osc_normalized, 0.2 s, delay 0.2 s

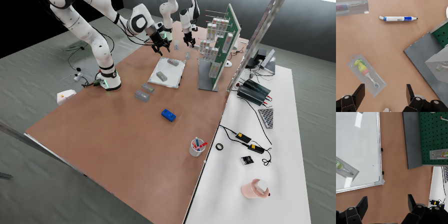R 382 -245 304, 54 17 -82, 80 20 57, 72. L 419 277 150, 30 25 -92, 92 -32 21, 72. Camera 851 -1152 876, -24 55 -80, 88 47 6

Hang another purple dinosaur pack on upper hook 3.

[-0.036, -0.136, -0.081, -0.079, 0.054, 0.111, -0.61, -0.022, 0.032, -0.028, -0.075, 0.028, 0.137, -0.61]
